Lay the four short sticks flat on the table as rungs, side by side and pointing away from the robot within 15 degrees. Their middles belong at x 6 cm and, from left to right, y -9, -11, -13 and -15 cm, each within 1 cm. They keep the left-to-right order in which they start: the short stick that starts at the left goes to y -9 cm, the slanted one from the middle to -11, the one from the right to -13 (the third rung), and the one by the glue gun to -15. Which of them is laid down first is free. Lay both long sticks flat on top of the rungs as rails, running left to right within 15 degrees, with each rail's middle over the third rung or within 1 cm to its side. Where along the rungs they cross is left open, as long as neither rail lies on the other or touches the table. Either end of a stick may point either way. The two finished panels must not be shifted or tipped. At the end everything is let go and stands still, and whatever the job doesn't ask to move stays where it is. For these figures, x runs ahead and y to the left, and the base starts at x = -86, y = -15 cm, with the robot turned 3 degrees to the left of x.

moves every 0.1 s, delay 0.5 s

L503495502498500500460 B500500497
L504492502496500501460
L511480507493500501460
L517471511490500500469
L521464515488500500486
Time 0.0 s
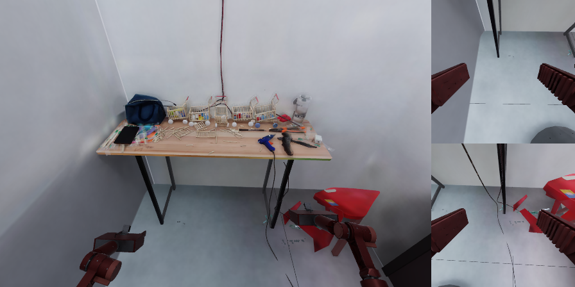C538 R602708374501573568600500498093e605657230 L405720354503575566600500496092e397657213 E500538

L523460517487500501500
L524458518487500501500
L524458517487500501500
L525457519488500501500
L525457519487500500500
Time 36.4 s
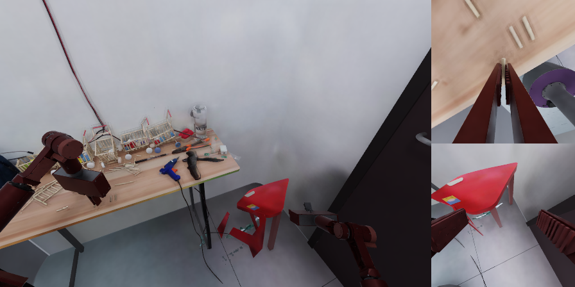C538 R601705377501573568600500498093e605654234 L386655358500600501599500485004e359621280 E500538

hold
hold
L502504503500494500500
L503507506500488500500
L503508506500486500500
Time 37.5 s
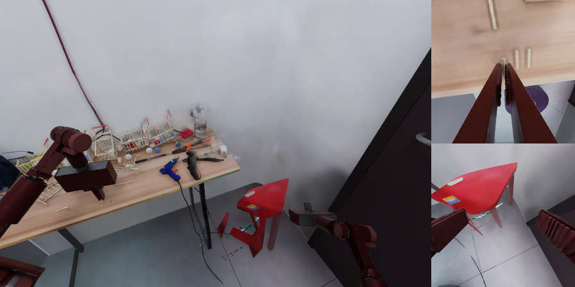C538 R601705377501573568600500498093e605654234 L388656362500600501596500529004e366622284 E500538

L500506500
L500503500500500500507
L500501499500500500507
hold
hold
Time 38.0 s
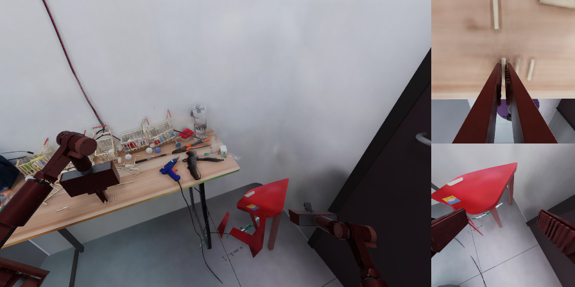C538 R601705377501573568600500498093e605654234 L388661363500600501592500538004e367623283 E500538

hold
hold
L500492500
L500484500
L494489499500508500500
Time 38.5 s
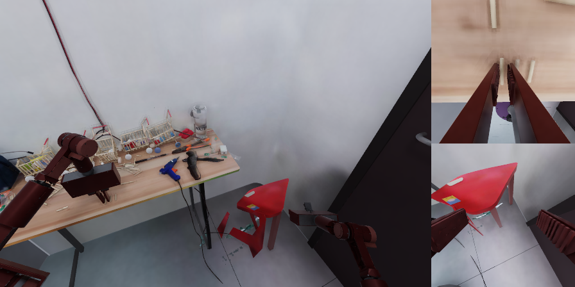C538 R601705377501573568600500498093e605654234 L388662364500600501593499538010e367624283 E500538

L489497498500517500500
L487499497500518500511
L487499497500517500511
L486499497500518500500
L486499497500518500500
L487499497500518500500
L487499497500518500500
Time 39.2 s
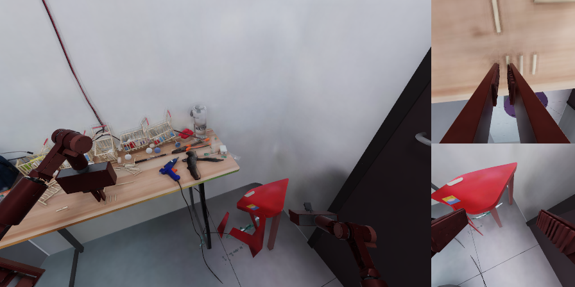C538 R601705377501573568600500498093e605654234 L385658362500600501598500522014e365622283 E500538

L487500496500518500500
L487499497500518500500
L486499497500518500500
L487499497501518500500
L486495496500517500500
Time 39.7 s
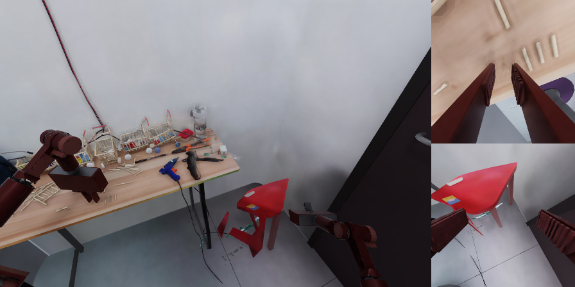C538 R601705377501573568600500498093e605654234 L378658361500600500599500487021e358619280 E500538

L485492496500517500500
L478486495500518500500
L471481493500518500500
L470481493500518500500
L472482494500518500500
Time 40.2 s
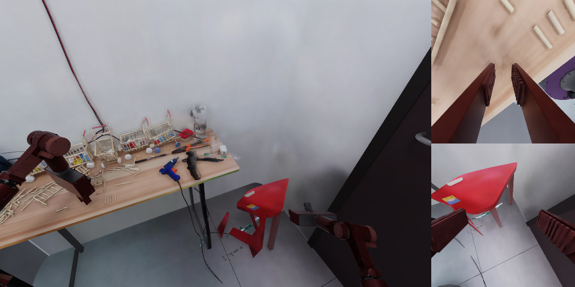C538 R601705377501573568600500498093e605654234 L371657359500600501586500450021e350615277 E500538

L481487496500517500500
L488492497500517500500
L494496499501510500500
hold
hold
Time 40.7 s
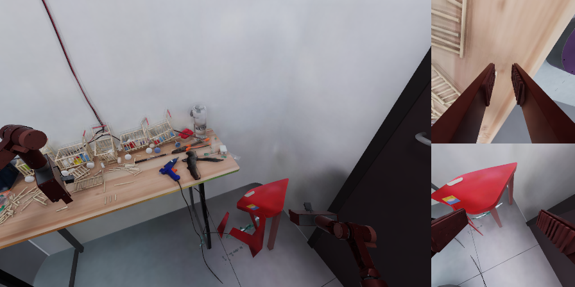C538 R601705377501573568600500498093e605654234 L359650356500600501565500424021e343610274 E500538

hold
hold
L498505499
L495510498
L495511497
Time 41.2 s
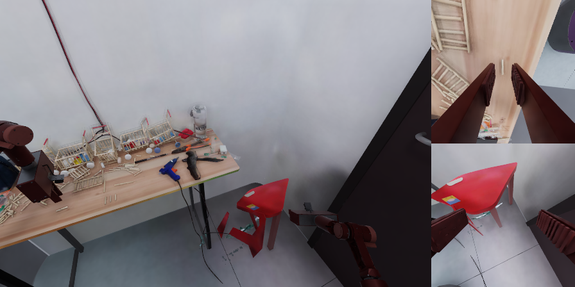C538 R601705377501573568600500498093e605654234 L354646355500600501550501413021e340607272 E500538

L495511498
L496512498
L496512498
L496512498
L497512498
L497513498
L497513499
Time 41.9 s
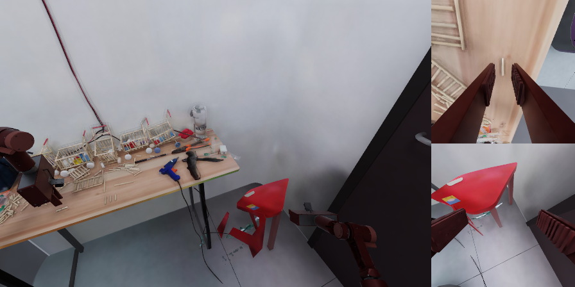C538 R601705377501573568600500498093e605654234 L352651354501600501550501413021e339608270 E500538

L499512499
L500512499
L500510500
L500507500
L499503500499500500485
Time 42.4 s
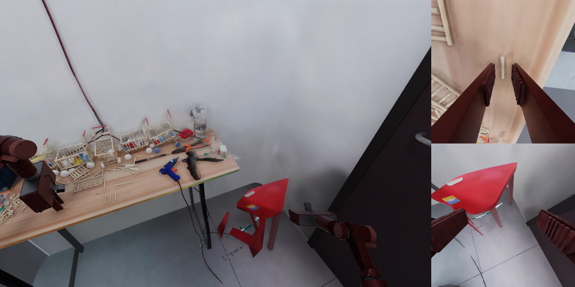C538 R601705377501573568600500498093e605654234 L350658353501600502550501413021e338610267 E500538

L500501500499500500485
L500500500
L500498500
hold
hold
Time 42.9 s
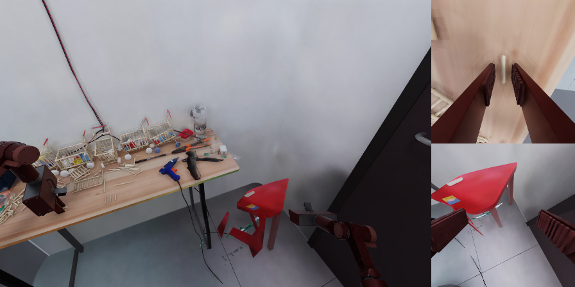C538 R601705377501573568600500498093e605654234 L349662353501600501550501414014e338611266 E500538

L500492500
L500485500
L512482503500491500500
L523482505500483500500
L532479508501482500500
L538476509501482500500
L538476509500483500500
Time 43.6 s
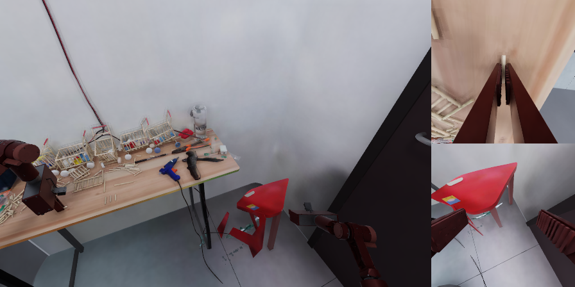C538 R601705377501573568600500498093e605654234 L350660353500600501550500413004e340611268 E500538

L535477509500483500500
L525484507500482500500
L516490505500482500500
L508495502500490500500
L502499500
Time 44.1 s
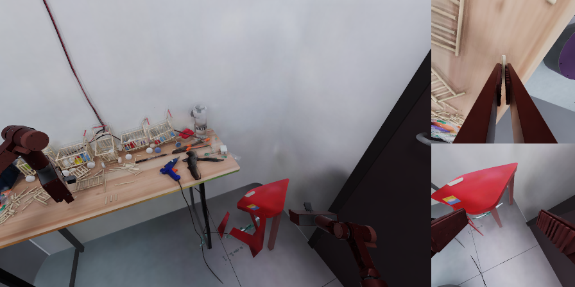C538 R601705377501573568600500498093e605654234 L364649356500600501575500434004e345611275 E500538

hold
hold
L504503501500492500500
L508507502500484500500
L510509502500483500500
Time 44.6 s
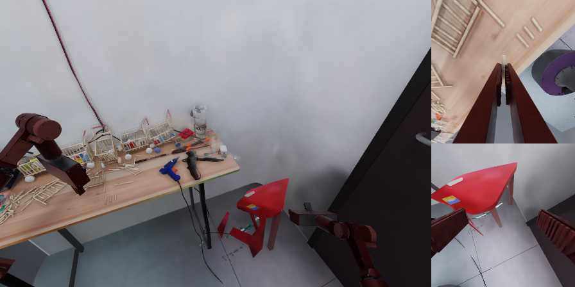C538 R601705377501573568600500498093e605654234 L374643359500600501590500456004e352612282 E500538

L510510502500482500500
L509510502500482500500
L509510501500483500500e504505499
L508510501500483500500e503504499
L507510501500482500500
L508511502500482500500
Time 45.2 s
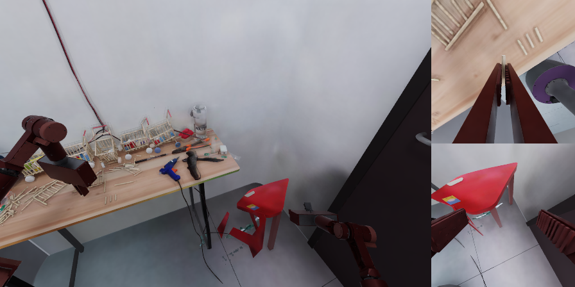C538 R601705377501573568600500498093e605654234 L377646359500600501598500481004e355614283 E500538

L507511501500482500500
L506512501500482500500
L505513501500482500500
L504512500500491500500
L503513500
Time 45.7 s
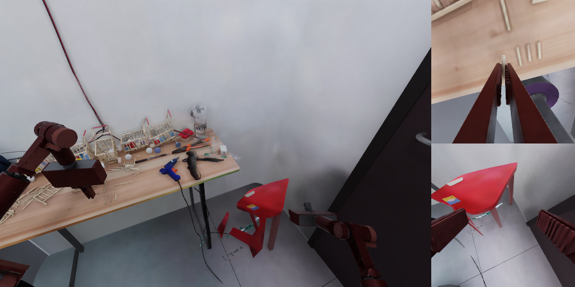C538 R601705377501573568600500498093e605654234 L381651360500600501599500516004e359618282 E500538

L501512500
L500511500
L500509500
L500507499
L500503500500500500507
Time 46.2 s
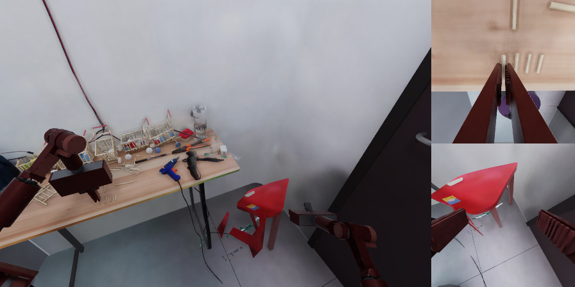C538 R601705377501573568600500498093e605654234 L384657361500600501593500538004e362621282 E500538

L500501500500500500507
hold
hold
hold
hold
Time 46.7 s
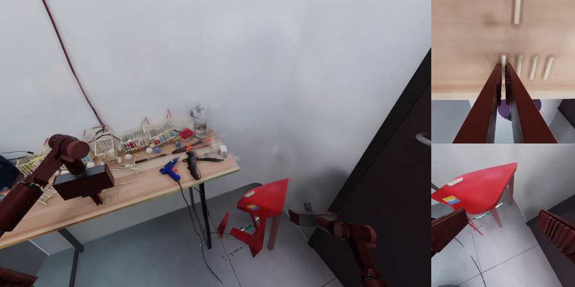C538 R601705377501573568600500498093e605654234 L384662361500600501593500538008e362623280 E500538

L500492500
L501484500
L499488504
L498495509
L496491517500499500511
L494484524500499500511
L492477533
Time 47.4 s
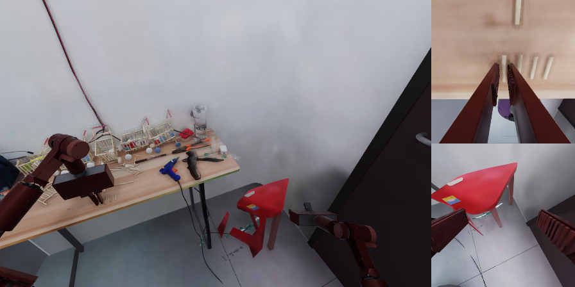C538 R601705377501573568600500498093e605654234 L384659361500600501593500537010e363622281 E500538

L491473540
L493478532
L496484521
L498492511
L500498503
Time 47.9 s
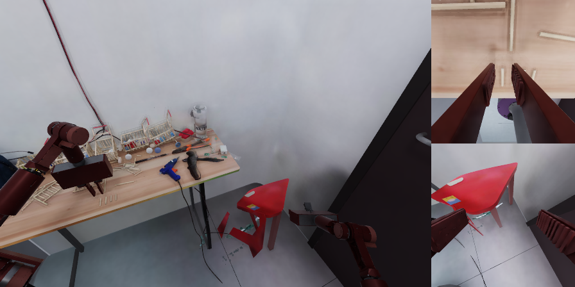C538 R601705377501573568600500498093e605654234 L380652371499600500592500539021e365615289 E500538

hold
hold
hold
hold
L500505500
